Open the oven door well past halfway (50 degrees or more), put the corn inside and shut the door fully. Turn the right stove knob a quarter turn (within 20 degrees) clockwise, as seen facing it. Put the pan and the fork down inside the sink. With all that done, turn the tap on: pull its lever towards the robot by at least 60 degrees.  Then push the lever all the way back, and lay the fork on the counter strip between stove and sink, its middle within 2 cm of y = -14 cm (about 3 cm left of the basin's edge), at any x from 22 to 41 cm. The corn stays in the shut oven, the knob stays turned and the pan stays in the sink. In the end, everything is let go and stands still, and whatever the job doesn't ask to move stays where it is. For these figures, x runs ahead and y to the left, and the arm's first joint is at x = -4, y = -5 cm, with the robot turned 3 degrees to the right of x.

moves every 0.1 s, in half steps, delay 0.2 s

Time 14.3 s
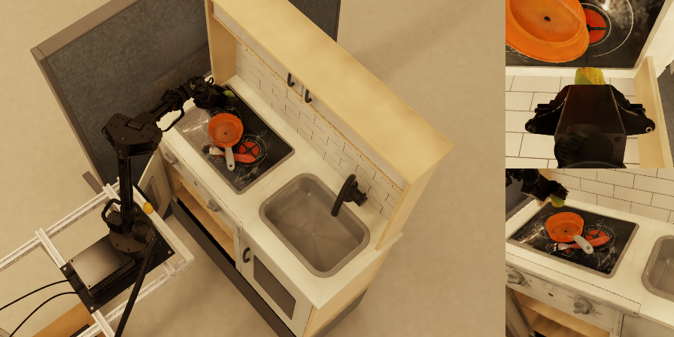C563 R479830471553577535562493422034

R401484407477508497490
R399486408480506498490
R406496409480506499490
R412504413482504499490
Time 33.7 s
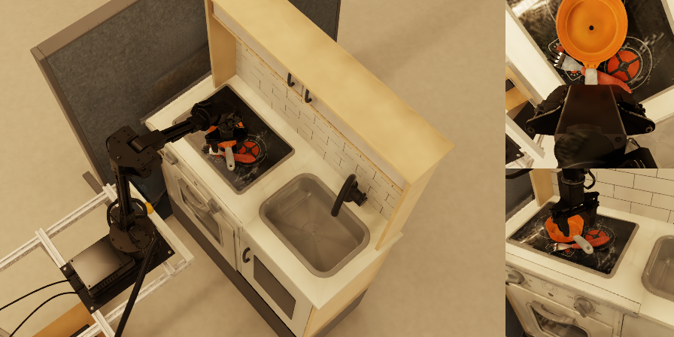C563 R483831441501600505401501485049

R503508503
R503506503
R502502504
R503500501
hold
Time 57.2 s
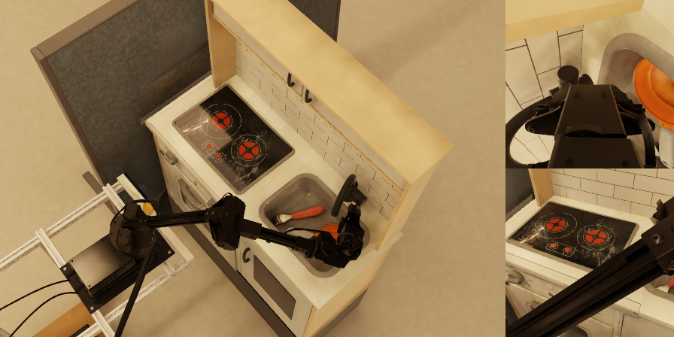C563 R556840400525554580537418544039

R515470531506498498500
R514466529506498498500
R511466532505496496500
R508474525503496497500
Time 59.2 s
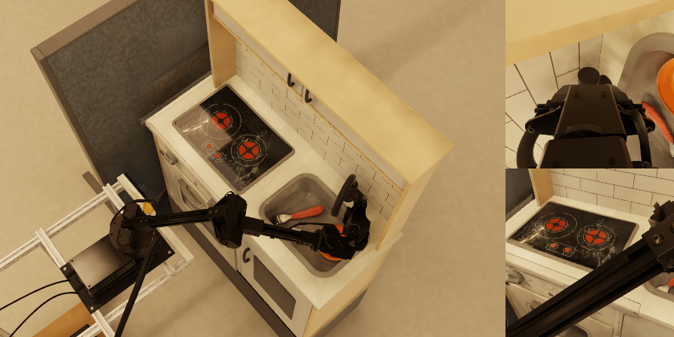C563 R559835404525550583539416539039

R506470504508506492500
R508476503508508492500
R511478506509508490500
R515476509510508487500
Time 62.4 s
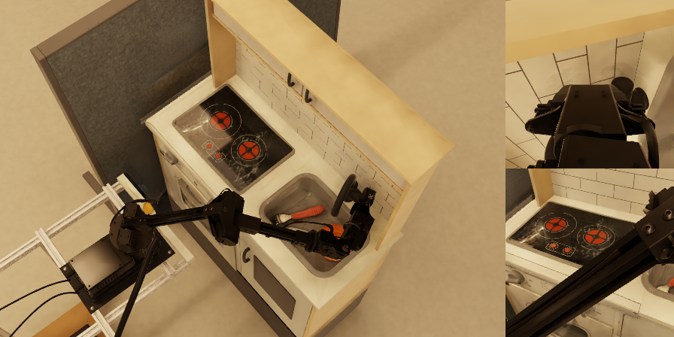C563 R564828406544526586529405514036

R463518373453480491500
R465542352440478492500
R461540369438472496500
R458524392439466495500
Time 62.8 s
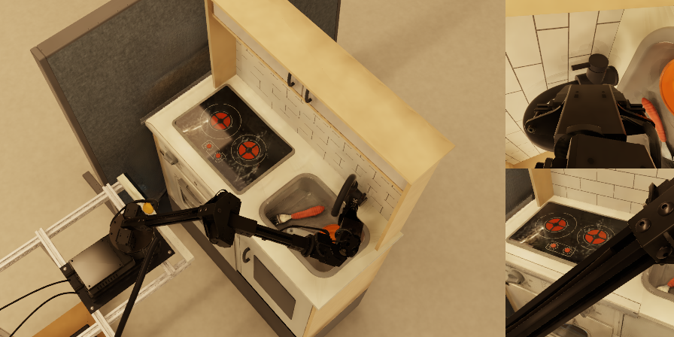C563 R553833396524551582518414548034

R451526423444462500500
R444532448446460505500
R446530475445462503500
R453526496446464501500
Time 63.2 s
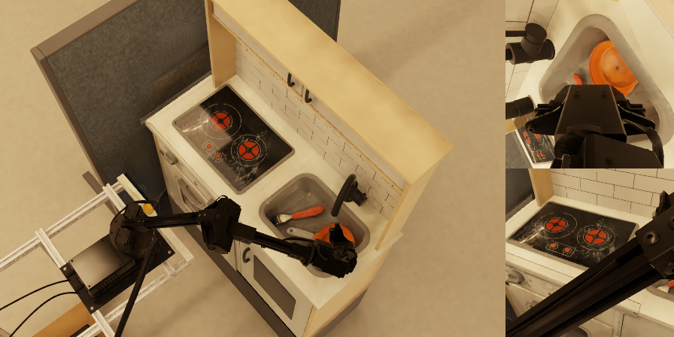C563 R545842385505578562499438578034

R453518511455474495500
R451508518460484488500
R454492519468494485500
R462482522473502483500
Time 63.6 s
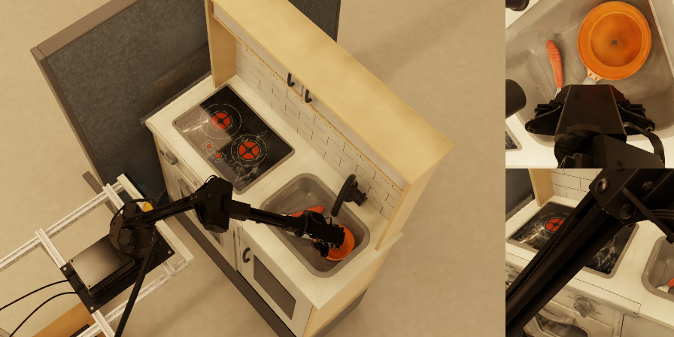C563 R534849391491595531476468592034

R491482532474508485500
R515486541474510489500
R532502541475512493500
R539516538480514498500
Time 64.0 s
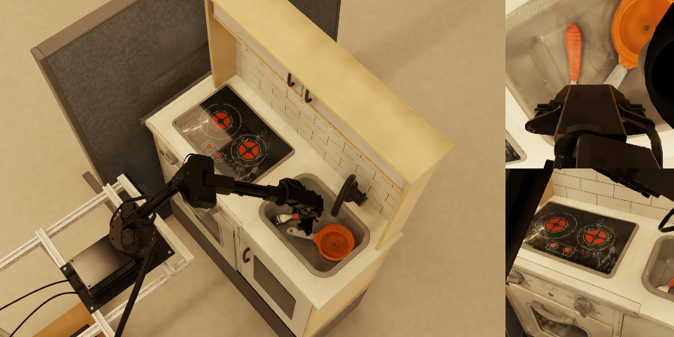C563 R527849402497599511472488595034

R533530512487512499500
R523540486493508499500
R519522468497510497500
R521500463497512497500
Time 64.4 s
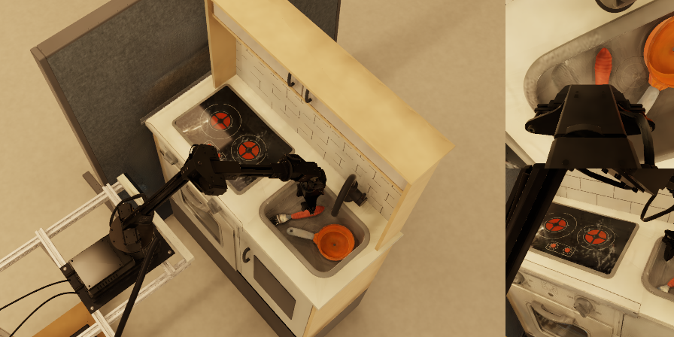C563 R530854414500600501474499596034

R517502456497512499500
R517502456497512499500
R513502458497512499500
R513502458497512499500
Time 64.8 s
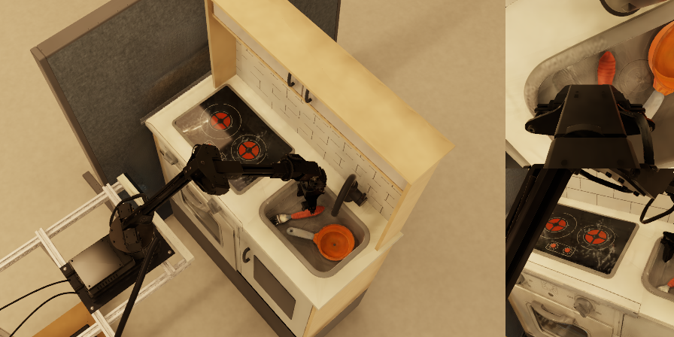C563 R531855414500600500474500596034

R510500468497508499500
R508498477
R508492488
R505494496
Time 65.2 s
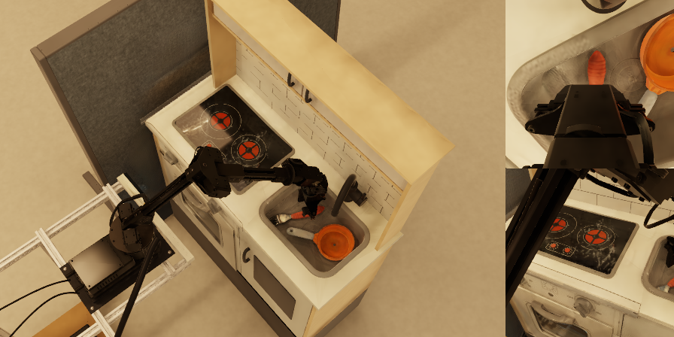C563 R532856411499600499477501597034

R503494501
R503496501
R502496499
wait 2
R503516497
R508534492501502497500
R506534493
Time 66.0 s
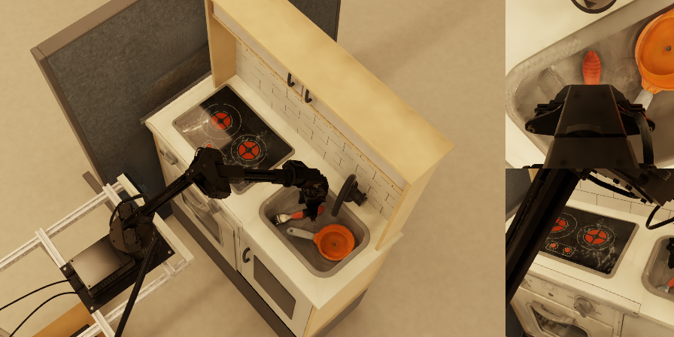C563 R532856410500600499477501597034

R498534494
R495522498
R496510500
R497504499
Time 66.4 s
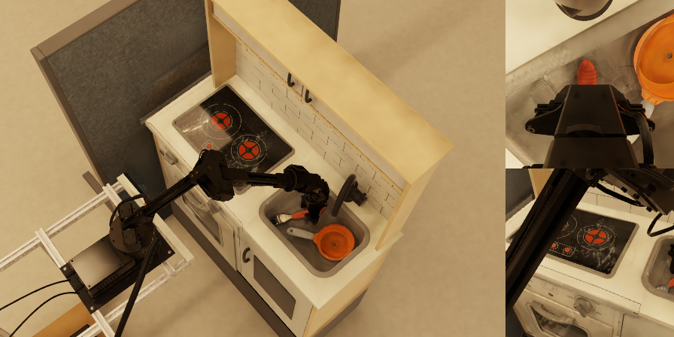C563 R534861409502600499479501598034

R497504499
R496506500
R496506500
R496504500
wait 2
R500502500501500502466
R498502501501500502466
R498502501501502502480
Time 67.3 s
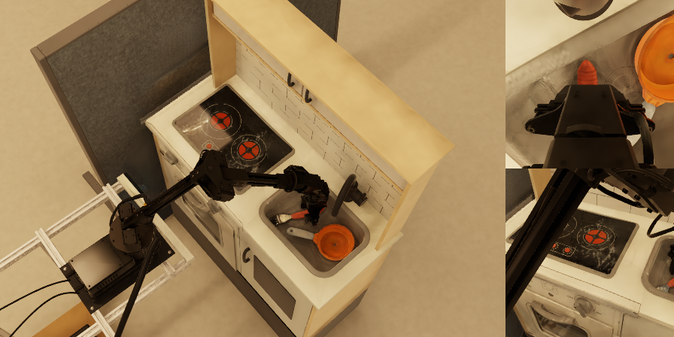C563 R534862409502600499479501598027

R500502500500500500480
R499500498498500501480
R498500501
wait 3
R500470500
R502438499
R502422506501494497490
R506408510501490493490
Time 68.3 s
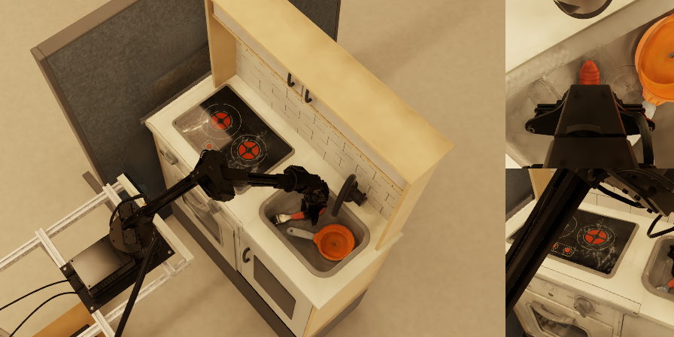C563 R533861409500600499479501598020

R502414516500484496490
R496424521498478496490
R470442536499468498490
R446452557501458502490
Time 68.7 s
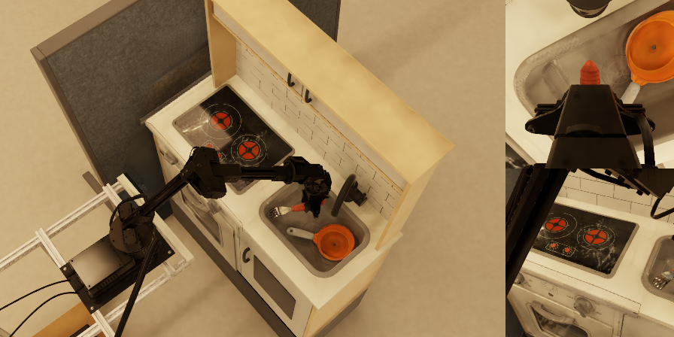C563 R533848409499600499474501597020

R429466579502452499490
R416488591504446498490
R434514571504458498490
R454530547502474499490
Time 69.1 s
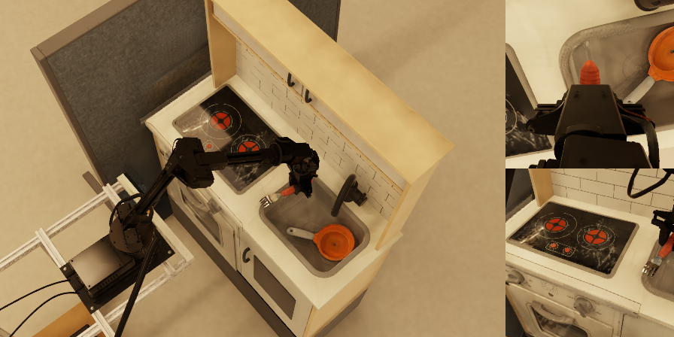C563 R524841419500600499449501586020

R475530523500488500490
R490526508
R497512503
R494506502
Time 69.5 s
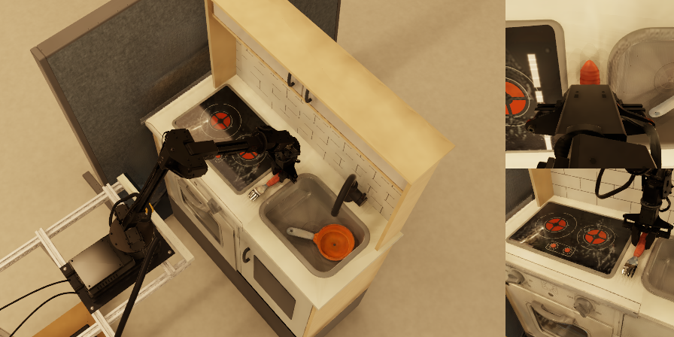C563 R517845428502600499436502577020

hold
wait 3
R498494501502498499521
R497490499503500501521
R503480501502500499516
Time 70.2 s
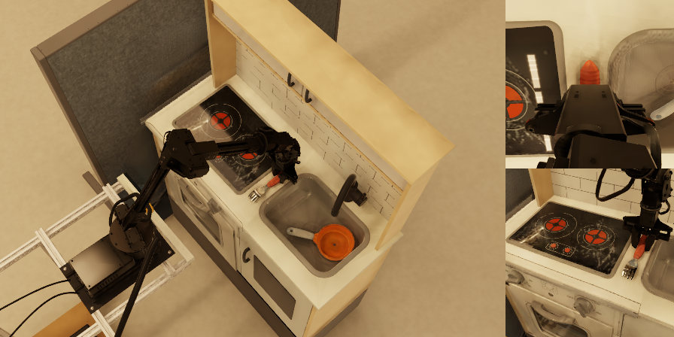C563 R516846428502600499436502577023

R508474503501500497500
R507444501
R500416494
R485400480
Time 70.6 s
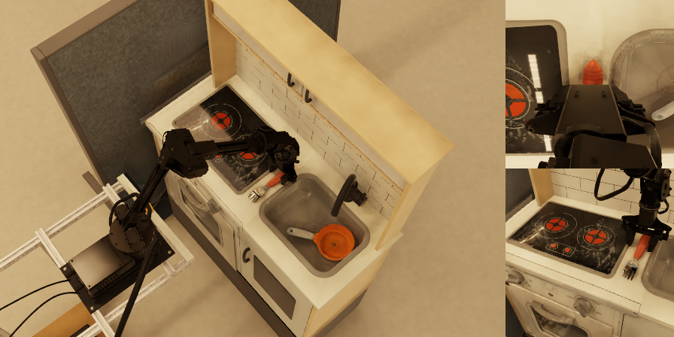C563 R515844428499600499435500576039

R471402471501500497500
R470424469
R473450472
R484474483
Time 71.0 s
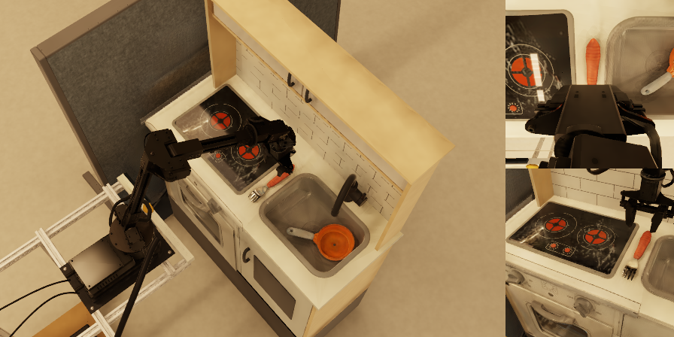C563 R512828425502600501435501576039

R494486492
R498494494
R498494494
R498494496
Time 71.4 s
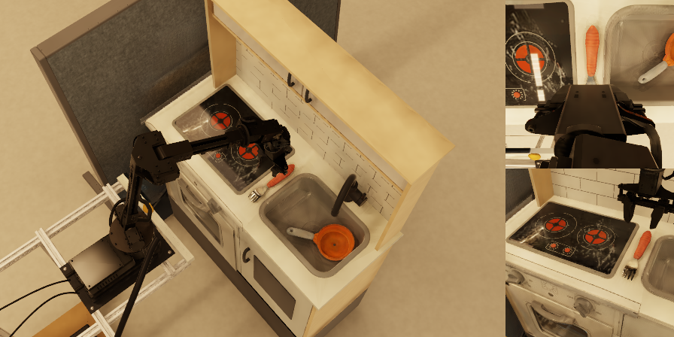C563 R510824423502600501435501576039

R500494494
R500496496
hold
hold
hold
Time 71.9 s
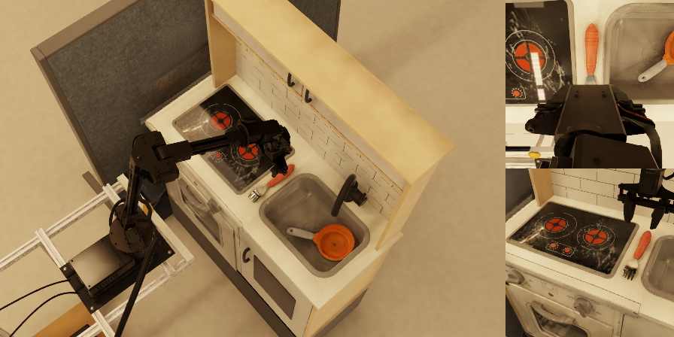C563 R509824422502600501435500576039

hold
hold
hold
hold
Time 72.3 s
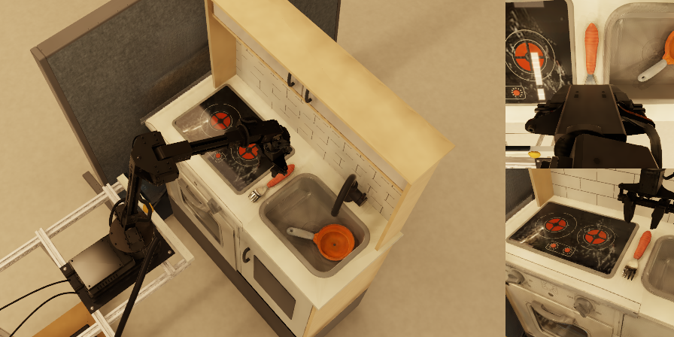C563 R509823422502600501435500576039

hold
hold
hold
hold
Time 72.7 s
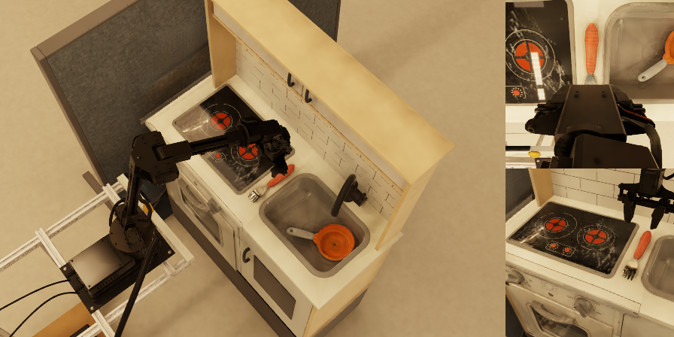C563 R509823422501600501435500576039

hold
hold
hold
hold
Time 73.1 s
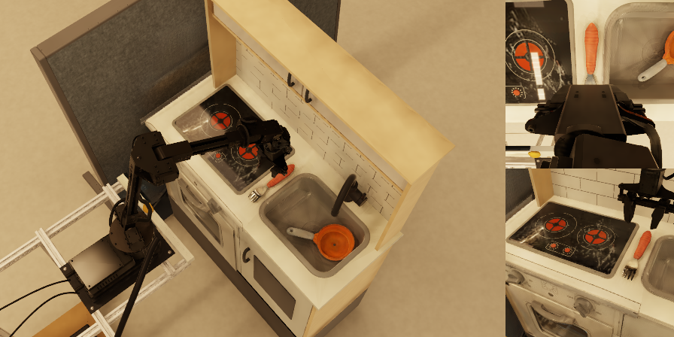C563 R509823422501600501435500576039

done
